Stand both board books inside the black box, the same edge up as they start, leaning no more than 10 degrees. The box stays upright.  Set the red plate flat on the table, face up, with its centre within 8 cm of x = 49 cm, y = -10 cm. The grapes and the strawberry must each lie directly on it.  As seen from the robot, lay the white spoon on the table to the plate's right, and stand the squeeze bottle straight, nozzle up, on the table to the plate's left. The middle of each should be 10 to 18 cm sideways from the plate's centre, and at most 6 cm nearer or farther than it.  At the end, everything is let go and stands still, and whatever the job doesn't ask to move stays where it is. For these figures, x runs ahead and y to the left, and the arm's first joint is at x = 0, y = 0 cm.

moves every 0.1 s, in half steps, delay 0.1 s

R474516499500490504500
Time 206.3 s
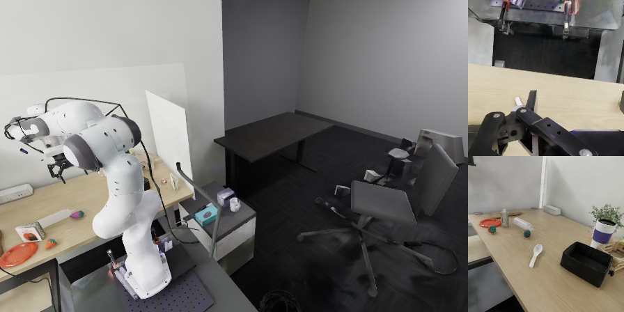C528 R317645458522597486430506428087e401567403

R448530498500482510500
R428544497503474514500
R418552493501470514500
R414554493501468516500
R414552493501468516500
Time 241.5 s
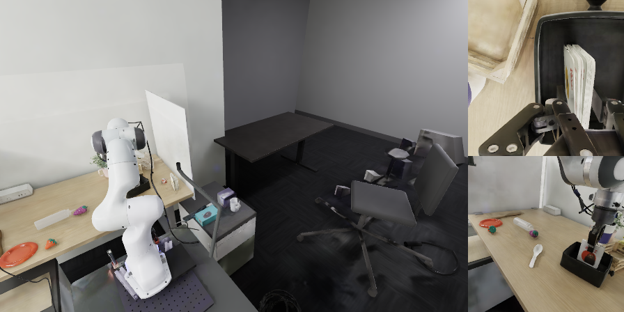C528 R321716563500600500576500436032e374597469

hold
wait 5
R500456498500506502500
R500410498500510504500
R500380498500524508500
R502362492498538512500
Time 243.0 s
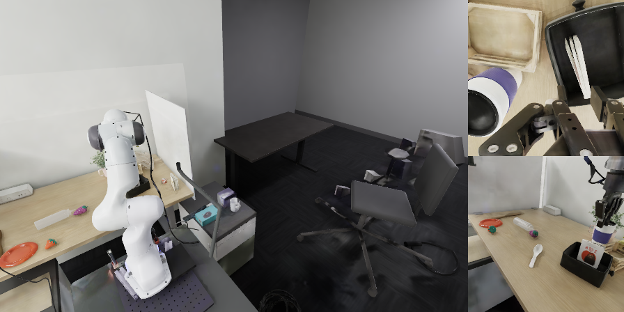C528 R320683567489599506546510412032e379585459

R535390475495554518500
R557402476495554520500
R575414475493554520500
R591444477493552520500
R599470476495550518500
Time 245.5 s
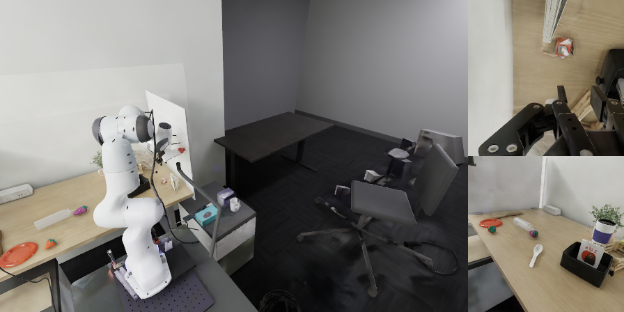C528 R381688569474591533429505430032e395574445

R538516499500522508500
R538514503502520508500
R540516504502520508500
R538516505502516506500
R536514505502514504500
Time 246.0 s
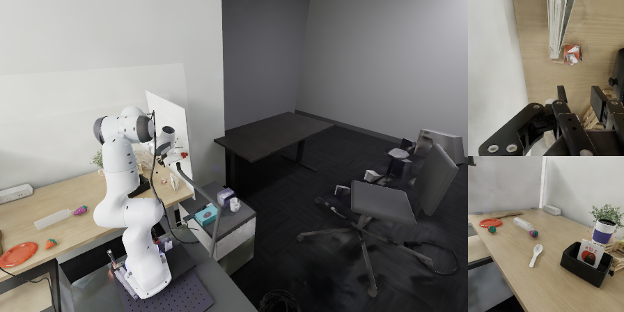C528 R386691568474589536421502439032e396575445

R534512505502512504500
R536510505502512504500
R536510505502510504500
R536510505502510504500
R532508505502506502500
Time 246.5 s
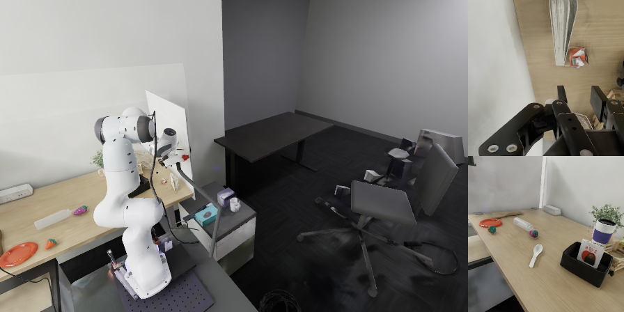C528 R388693569474589538417500444032e396575446

R530506505
R526504505
R526504505
R526504505
R526504505
R524502505
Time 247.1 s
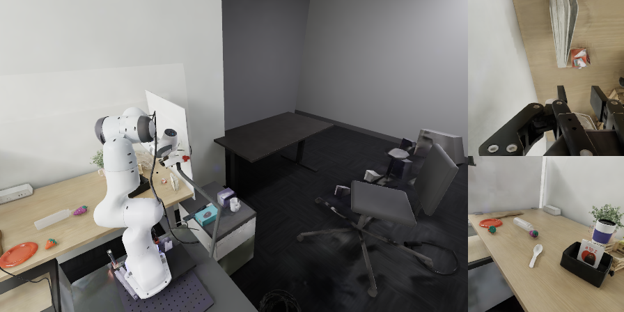C528 R389693569474589538416499446032e396575446

R524502505
R524502505
R524502505
R524502505
R524502505
R524502505
R524502505
R524502505
R524502505
R526522501496500488529
R526544497489500476529
R526562493485500467526
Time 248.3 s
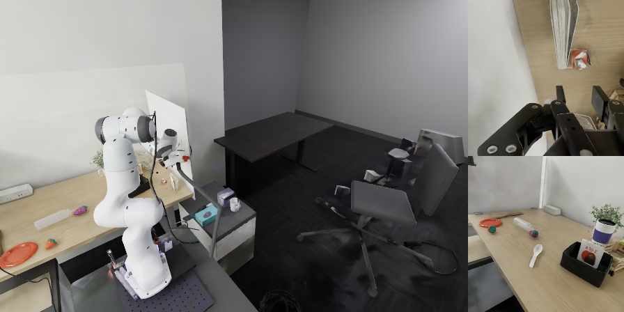C528 R390695568478590536416501446044e395576448

R520570493483500463517
R510572496481500463508
R502568498481502463500
R496546504487502474500
R494540508491502484500
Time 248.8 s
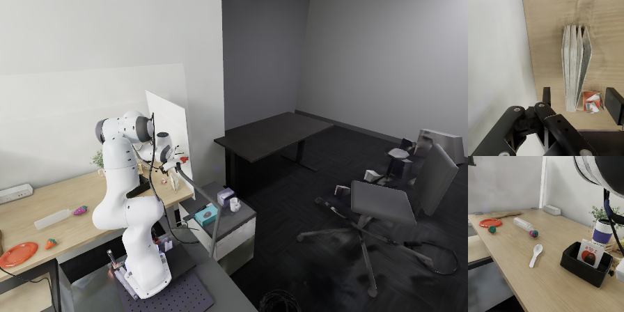C528 R393709565500597525419515444061e391579454

R498534508494502492500
R502530508496502496500
R502528506
R498524508
R496520508
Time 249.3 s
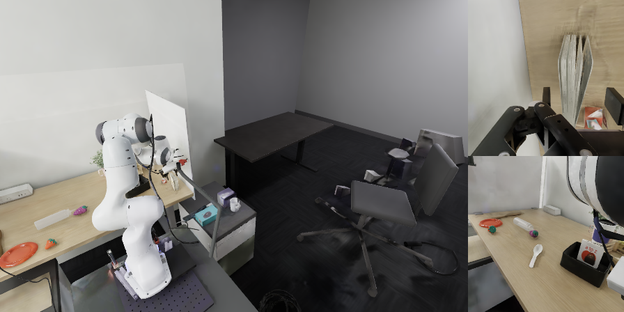C528 R393714565502597523419515443061e389582457

R496518508
R494518508
R492518508
R492512508
R490508508
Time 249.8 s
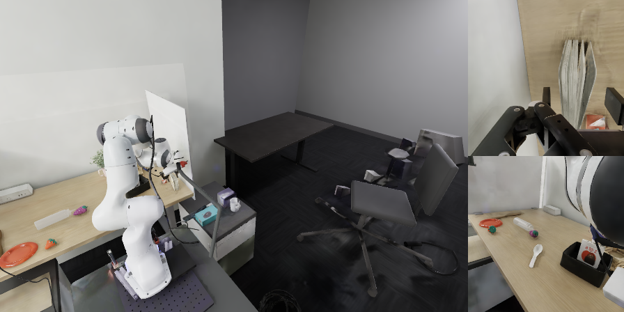C528 R394718565504597523419516443061e388584459

R490502508
R490500508
R490498508
R490498508
R492500506
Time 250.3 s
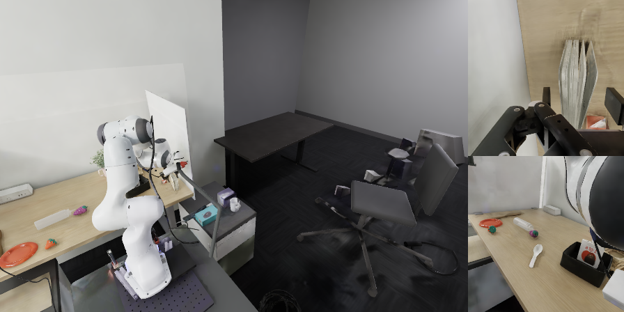C528 R393718566503597523419516443061e388584460

R494500504
hold
hold
hold
hold
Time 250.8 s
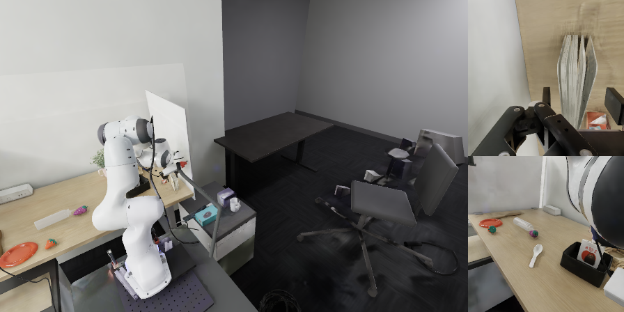C528 R393718566503597523419516444061e388584460

hold
R500500498498500498460
R500500498498500498460
R500500498498500498460
R500500498498500498460
R500500496498500498460
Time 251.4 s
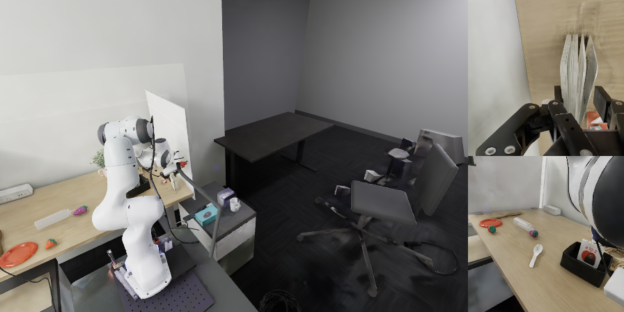C528 R393718567503597523418516445029e388585460

R500500498498500498470
R502500498500498498480
R504500498500498498485
R504500498500498498485
R504500498500500500485
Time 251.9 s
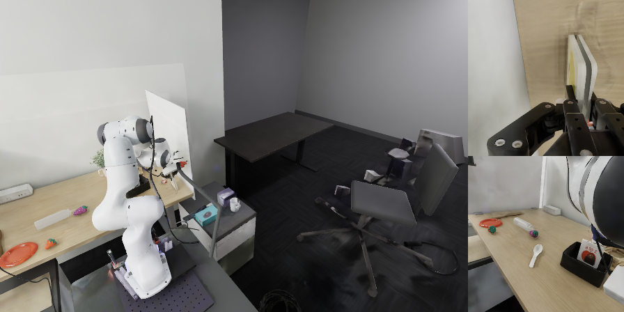C528 R392718566503597523419516444014e388584459

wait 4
R494454492
R487408486
R471386483500514502490
R455378480502528506490
R451406478502532506490
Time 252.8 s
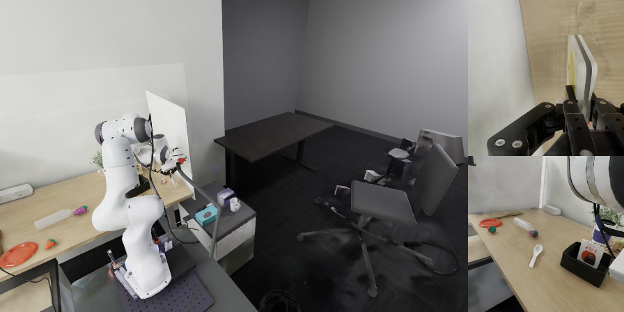C528 R390705566505597523414516451014e387581455

R455440476500526506490
R465470477500520504490
R475484481500516502490
R481488483500514502490
R481484485500512502490
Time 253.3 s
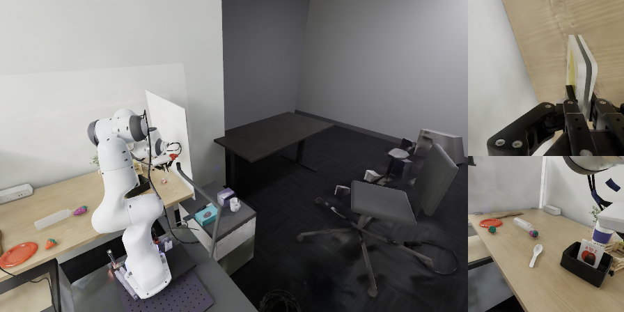C528 R384700564506597522409514462014e387577449

R479482485500512504490
R479480485500510504490
R483482487500506502490
R490484488
R494486490
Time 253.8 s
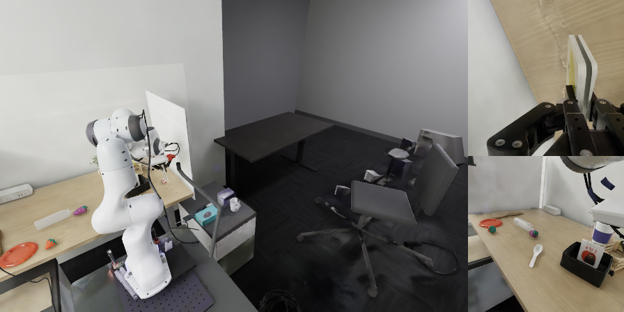C528 R382699564506597522406513467014e386577448

R494486490
R494486490
R494486490
R494488490
R496492492
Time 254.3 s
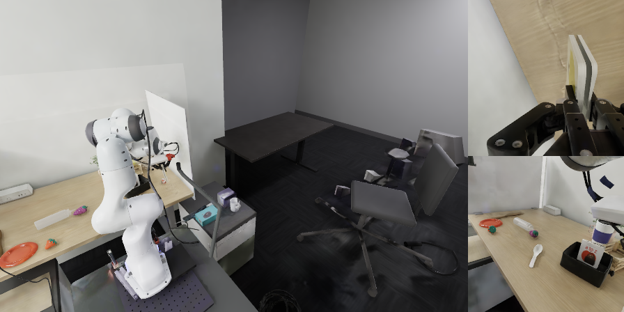C528 R381698563506597522406513467014e386577448

R500496492
R500500496
hold
hold
hold
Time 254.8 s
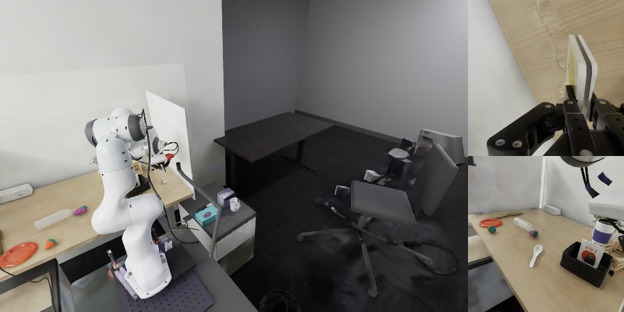C528 R381697562506597522406513467014e386576446

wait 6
R474494499500516502490
R448488494502532504490
R424484491500544506490
R412482489500548506490
R412482489500550506490
R416484491500552506490
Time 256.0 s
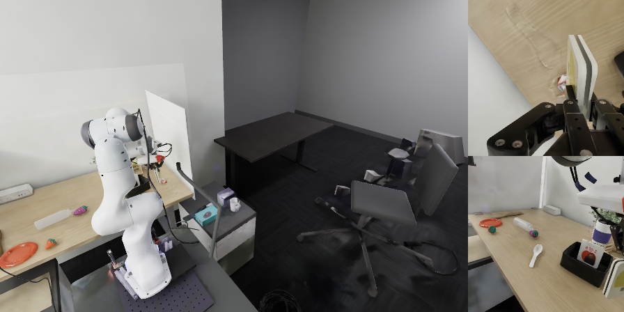C528 R368696560508597521401510492014e383576445

R420488493498554506490
R420490495498554506490
R420494499498554504490
R418500501500554504490
R416506501500552504490
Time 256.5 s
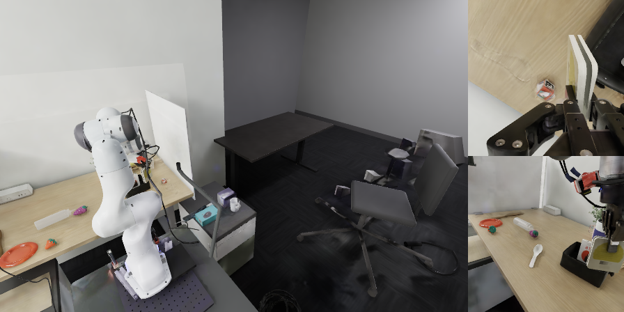C528 R349693556509598518404503529014e377577444

R416510501498552504490
R416514503498554504490
R414518503498554504490
R430546505498546504490
R446568506496536504490
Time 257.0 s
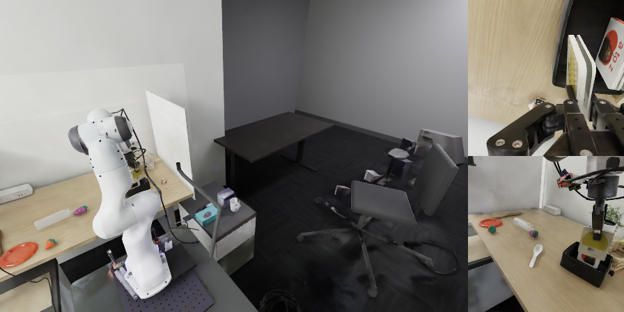C528 R335695554511598516417501556014e371580445

R466574507496526504490
R480574513498516502490
R485566517500508504490
R485558515500504504490
R484550513
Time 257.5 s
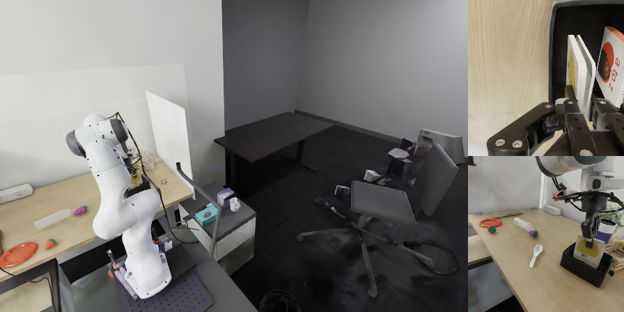C528 R333707554514598513423502564014e365585449

R484542513
R484536513500502506490
R484532513500502506490
R484532511500502506490
R484532511500502506490
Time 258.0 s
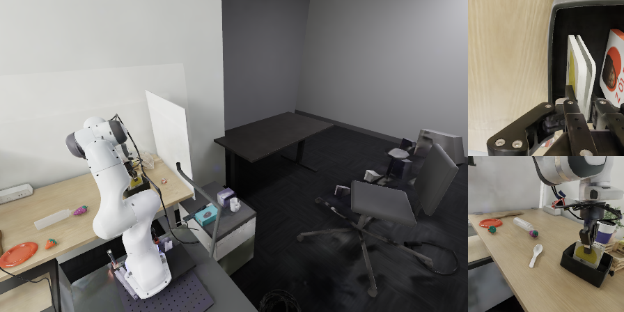C528 R333712554514598513423503564014e363587451

R484532511500502506490
R484526511500500506490
R484520511500500508490
R484516511500502508490
R486514511498502508490
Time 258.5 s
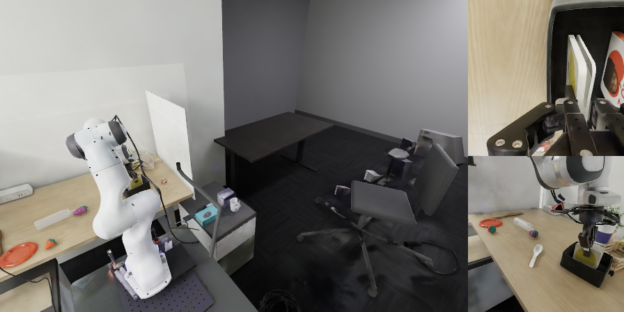C528 R333714554514598514423502564014e362588452

R486512511498500506490
R486512511498500506490
R490512508
R494510508
R498506504
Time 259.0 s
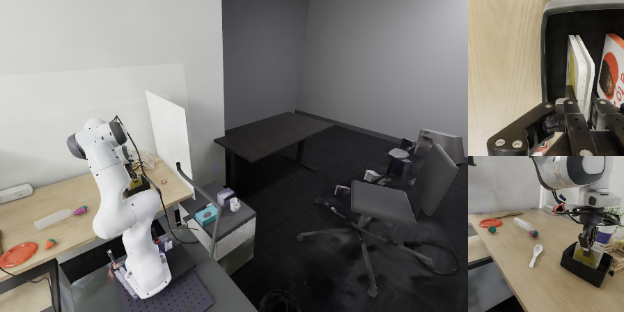C528 R331715555512598513424501565014e362589453

hold
hold
hold
hold
hold
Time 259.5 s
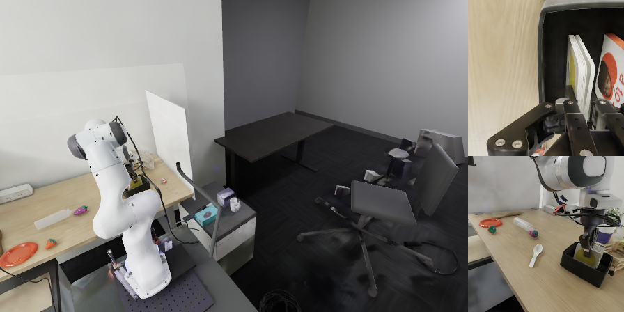C528 R331716556512598513423501564014e361589454

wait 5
R500498498500500500518
R500498498500500500518
R500498498500500500518
R500498498500500500510
hold
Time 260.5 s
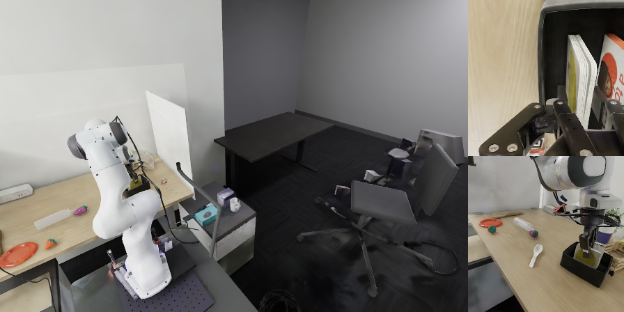C528 R331716556511598513423500564032e362588453

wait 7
R496462492500496500500
R491422486500490500500
R491414478498474498500
R497420470494462496500
R500442460494452494500
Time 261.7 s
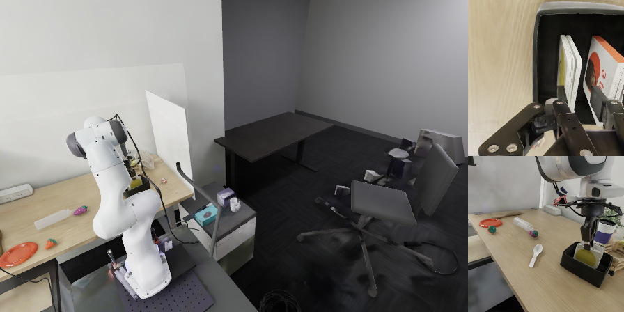C528 R328705555508599514417499556032e364585450

R502464452492448492500
R500480446492444492500
R498488446494444492500
R500490446494444494500
R500492448494444494500
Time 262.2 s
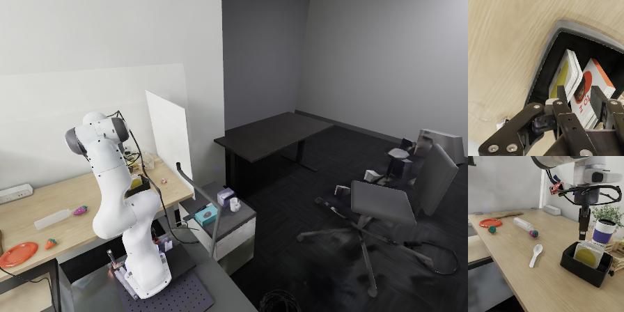C528 R324701546506599513403502525032e369580445

R500494450496444494500
R498496454496442496500
R498500454498442496500
R496502456498444496500
R496504456498444498500
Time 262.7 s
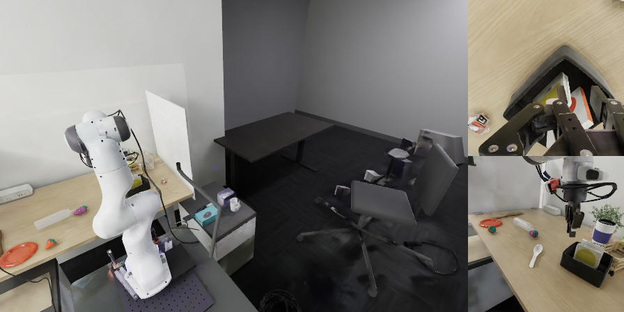C528 R321700535503600509401504485032e373577441

R496504458498444498500
R496504458498444498500
R494506460498444498500
R494506458498444498500
R492508458498444500500
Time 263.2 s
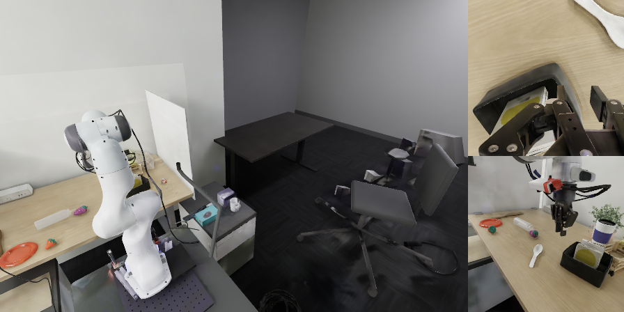C528 R319702527502600507411505454032e375575438

R492508460498444500500
R492508460498444500500
R490508460498446500500
R488510458496446500500
R488512458496446502500
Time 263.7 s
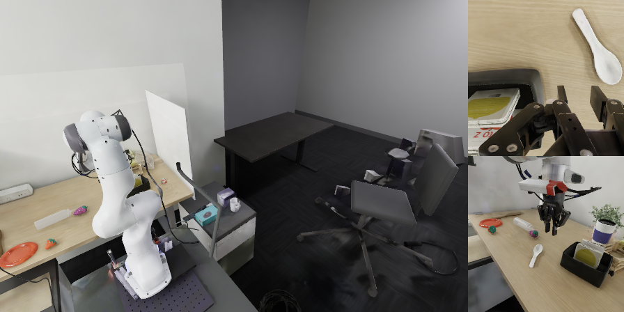C528 R316704518501600504434504425032e376574436

R488512460496446502500
R495508476498462502500
R495510480498466502500
R495510482498468502500
R495510482498470502500
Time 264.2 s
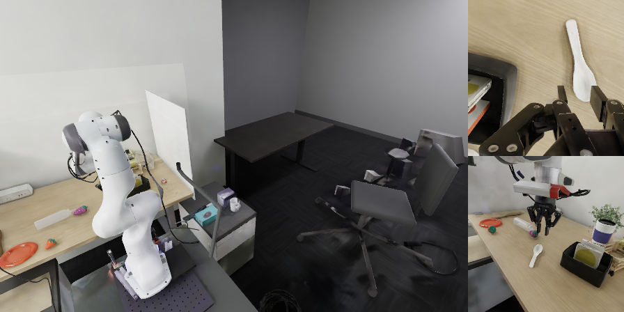C528 R314706511501600501460501408032e376574435

R496508488500478502500
R498510494500480502500
R498510496500482502500
R498514498500480502500
R498516498500480502500
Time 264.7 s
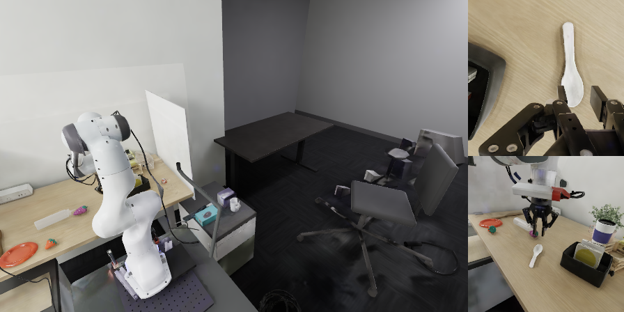C528 R314707508502600500472500404032e376574435

R496518498500480502500
R496516502500486502500
R496512506500492502500
R496510510
R496510512
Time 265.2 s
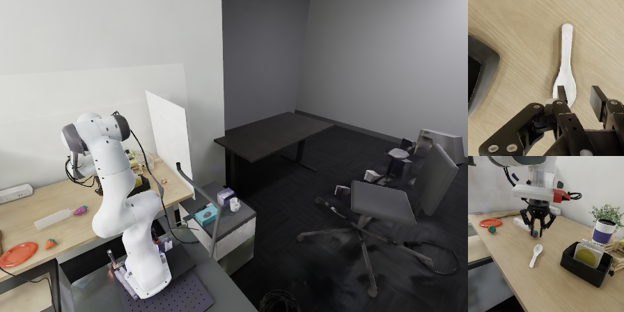C528 R313709506502600500481500402032e376574435

R496510512
R496510510
R496508510
R496506508
R496502506
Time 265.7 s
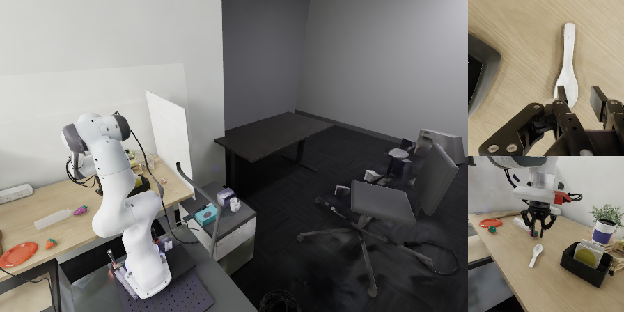C528 R313710507501600500481500402032e376574436

R496500504
R496498502
R496498502
hold
hold
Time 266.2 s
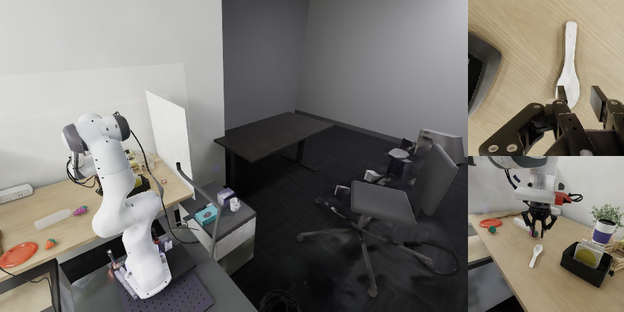C528 R313710508501600500481500402032e375574436

hold
hold
hold
R510528498500500500511
R516556495500498500511
R522580495500498500509
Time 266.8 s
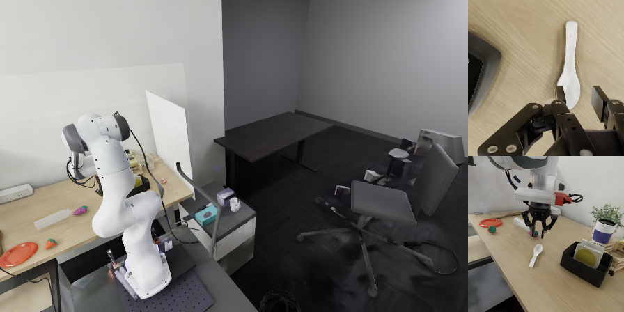C528 R313713508501600500481500402043e374576438

R522578493
R518572493
R510560496
R506550496
R504542496
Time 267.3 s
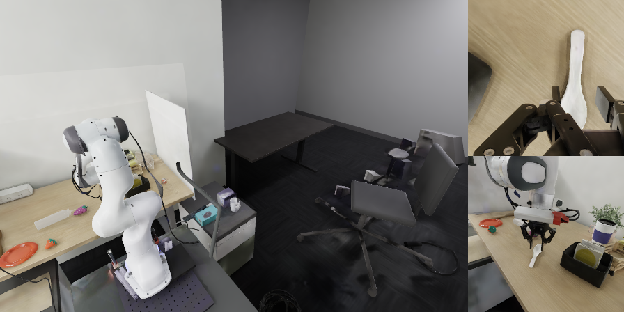C528 R316726507501600499482500402043e369579443

R504534496
R504528498
R504522498
R502520498
R502520498
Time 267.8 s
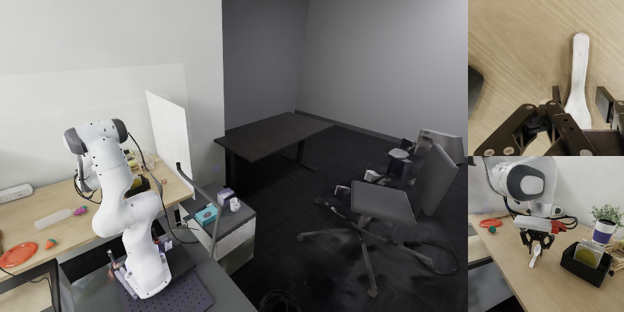C528 R316731507501600499482500402043e367582446

R500520498500498502500
R500516498
R500510500
hold
hold
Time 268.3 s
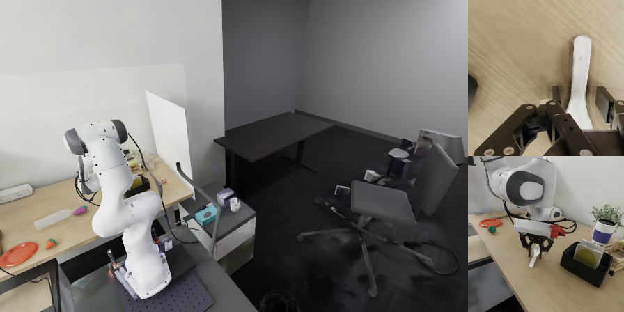C528 R316734507501600499482499402043e366583447

hold
hold
hold
hold
hold
